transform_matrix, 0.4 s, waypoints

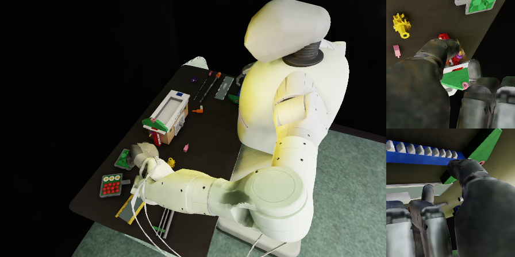R 205 -418 51, 13 49 -86, -97 24 -1, 32, tips -33 -76 200, -29 -113 199, -15 -76 100, 4 -80 92, 22 -87 79. L 462 366 210, 46 -16 -87, 65 -60 46, 24, tips -33 88 194, -31 118 193, -12 79 98, 5 80 91, 24 86 80. Camera 148 690 863, 22 -61 -76, -94 -34 0
right matrix: -0.199 -0.971 0.129 0.205 -0.841 0.237 0.486 -0.418 -0.503 -0.012 -0.864 0.051; gripper: 0.032; thumb: -0.033 -0.076 0.200; index: -0.029 -0.113 0.199; middle: -0.015 -0.076 0.100; ring: 0.004 -0.080 0.092; little: 0.022 -0.087 0.079
left matrix: 0.602 0.653 0.459 0.462 0.780 -0.605 -0.162 0.366 0.172 0.456 -0.873 0.210; gripper: 0.024; thumb: -0.033 0.088 0.194; index: -0.031 0.118 0.193; middle: -0.012 0.079 0.098; ring: 0.005 0.080 0.091; little: 0.024 0.086 0.080

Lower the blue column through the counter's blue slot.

right matrix: -0.198 -0.972 0.129 0.210 -0.842 0.236 0.486 -0.400 -0.502 -0.013 -0.865 0.010; gripper: 0.038; thumb: -0.033 -0.074 0.201; index: -0.030 -0.115 0.200
left matrix: 0.602 0.654 0.459 0.462 0.780 -0.604 -0.162 0.366 0.171 0.456 -0.873 0.210; gripper: 0.026
